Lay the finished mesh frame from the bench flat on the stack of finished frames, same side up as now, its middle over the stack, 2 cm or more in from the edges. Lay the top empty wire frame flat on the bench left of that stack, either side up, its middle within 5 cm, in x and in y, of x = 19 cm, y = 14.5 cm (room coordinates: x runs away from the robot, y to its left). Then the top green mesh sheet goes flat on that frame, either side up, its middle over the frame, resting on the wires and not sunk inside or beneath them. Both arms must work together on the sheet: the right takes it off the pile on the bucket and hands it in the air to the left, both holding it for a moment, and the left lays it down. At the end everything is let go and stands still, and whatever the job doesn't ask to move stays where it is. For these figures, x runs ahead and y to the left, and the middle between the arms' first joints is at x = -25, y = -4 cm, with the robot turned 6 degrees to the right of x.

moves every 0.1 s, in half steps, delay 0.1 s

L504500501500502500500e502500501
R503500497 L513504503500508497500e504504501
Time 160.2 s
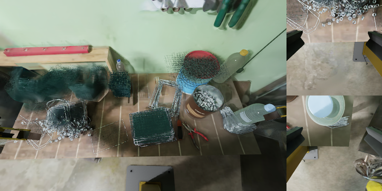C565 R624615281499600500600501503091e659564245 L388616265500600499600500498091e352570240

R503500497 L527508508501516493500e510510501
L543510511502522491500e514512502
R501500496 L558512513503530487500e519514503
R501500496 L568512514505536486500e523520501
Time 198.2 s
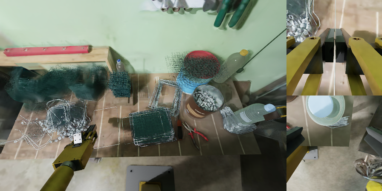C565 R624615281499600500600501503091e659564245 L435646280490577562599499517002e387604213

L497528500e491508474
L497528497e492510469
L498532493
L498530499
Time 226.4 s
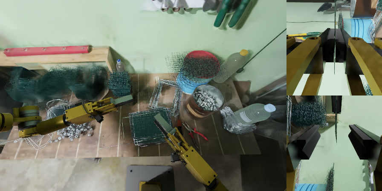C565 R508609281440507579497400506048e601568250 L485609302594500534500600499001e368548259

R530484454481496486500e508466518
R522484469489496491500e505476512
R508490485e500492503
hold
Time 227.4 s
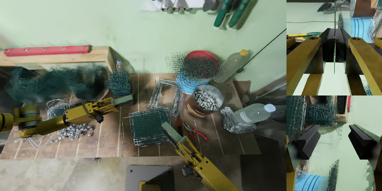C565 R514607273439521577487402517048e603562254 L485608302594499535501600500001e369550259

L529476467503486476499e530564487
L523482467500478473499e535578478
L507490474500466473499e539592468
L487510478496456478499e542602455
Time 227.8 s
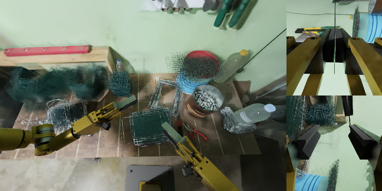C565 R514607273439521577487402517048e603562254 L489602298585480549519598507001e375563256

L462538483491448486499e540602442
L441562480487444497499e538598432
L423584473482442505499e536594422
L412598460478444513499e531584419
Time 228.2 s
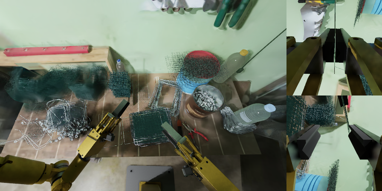C565 R514607273439521577487402517048e603562254 L478609296556477579521597513001e382583244

L412602449476448519499e527572420
L425592443479460521499e522556429
L443572450481472518499e513538445
L467544465488484511499e508522467
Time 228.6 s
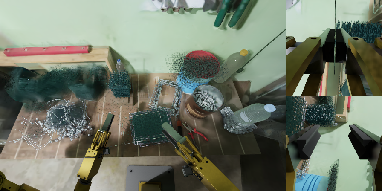C565 R514607273439521577487402517048e603562254 L460627288527496596504600504001e387596230

L489518482495494503499e503510484
L501504496
hold
hold
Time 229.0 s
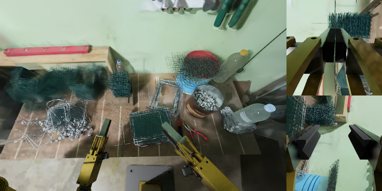C565 R514607273439521577487402517048e603562254 L457631285522500598501600500001e388598226

hold
L497498503500498500499e500500500
L492494509496490502499e505502497
L484490518492480503499e514504493
L482490521486474504499e521506492
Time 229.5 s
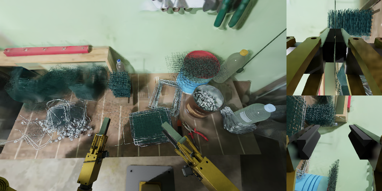C565 R514607273439521577487402517048e603562254 L455630286516502599499600498001e389599226

L476494519478470504499e526506488
L471500512469466505499e532508485
L470510501462468507499e534510482
L474522488456472504499e533510478
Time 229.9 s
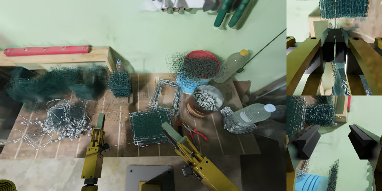C565 R514607273439521577487402517048e603562254 L450629290496517598495598483001e394600224

L480530474453478502499e531510477
L486536464451484502499e531510477
L494536458452492500499e528510477
L503532454457496497499e525508477
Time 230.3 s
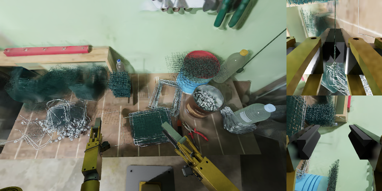C565 R514607273439521577487402517048e603562254 L444636285478552582495584446001e401602219

L506526457464498495499e521506479
L508520464473500495499e516506485
L506510478484500497499e508502491
L502504491494500498499e504502495
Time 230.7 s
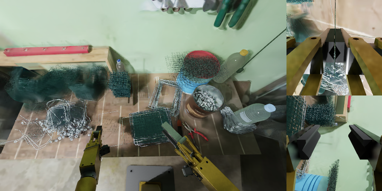C565 R514607273439521577487402517048e603562254 L445641277478571567497569427001e405603215

hold
hold
hold
hold
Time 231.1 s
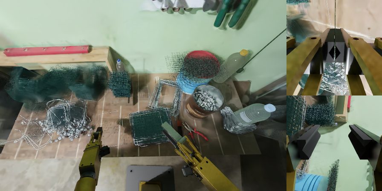C565 R514607273439521577487402517048e603562254 L445642276479572566498567426001e405604215

L510508501
L517516502
L520518502
L520518502
L523518501
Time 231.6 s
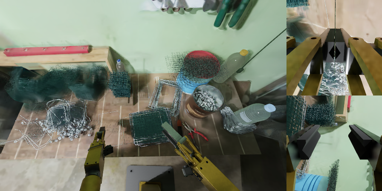C565 R514607273439521577487402517048e603562254 L447644277479572566498567426001e406604214

L512520492499500502514
L502522486499500502514
L499514489500500500511
L499516492500500500518
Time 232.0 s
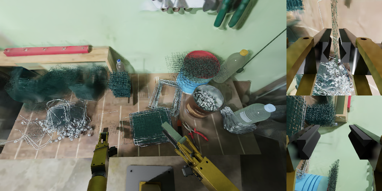C565 R514607273439521577487402517048e603562254 L450649275479572566498567426012e408604212

L499524492500500500517
L496526489499500502511
L496528489490500502511
L498528490483500501509
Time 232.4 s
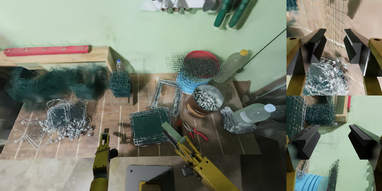C565 R514607273439521577487402517048e603562254 L450653273478573565497566425030e407605211

L500526494482500500507
L500518497489500501500
L498508496483500501513
L499506492473500500513
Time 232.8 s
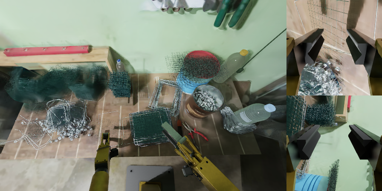C565 R514607273439521577487402517048e603562254 L450659271478581555496556417038e408604212

L504500495472498499509
L504502495472500499500
L503498487486500498500
L502496480
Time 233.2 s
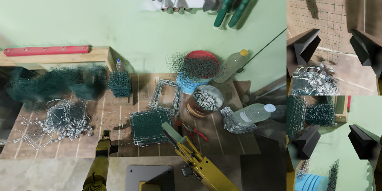C565 R514607273439521577487402517048e603562254 L450660269478590538496538408048e411602217

L502500480
L501456487
L501410490
L517408505501508498500
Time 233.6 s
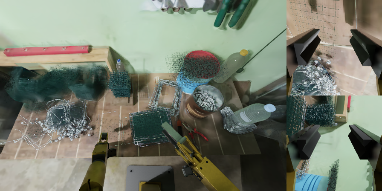C565 R514607273439521577487402517048e603562254 L448654265477590537496537407048e413601217

L531422516501516498500e531468546
L534428519501520498500e527464551
L530426524503520500500
L531424522501520498500
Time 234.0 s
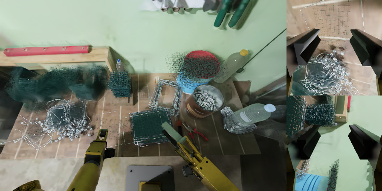C565 R514607273439521577487402517048e603562254 L453639266481590539487537408048e419596224

L533424521501520498500
L519456514501510498500
L509484508
L502498501
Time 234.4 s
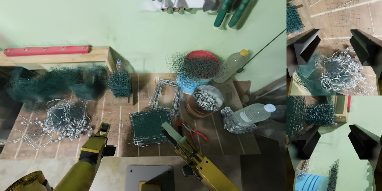C565 R514607273439521577487402517048e603562254 L458626270486590541476537410048e425589231

hold
hold
hold
hold
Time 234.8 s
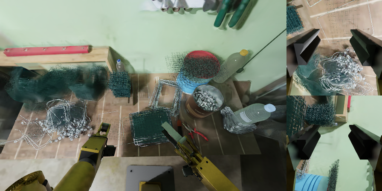C565 R514607273439521577487402517048e603562254 L458626270486590541476537410048e425589231

hold
hold
hold
hold
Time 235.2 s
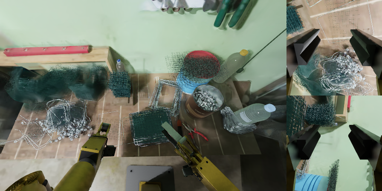C565 R514607273439521577487402517048e603562254 L458626270486590541476537410048e425589231

hold
hold
hold
hold
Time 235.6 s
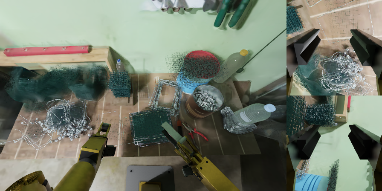C565 R514607273439521577487402517048e603562254 L458626270486590541476537410048e425589231

done
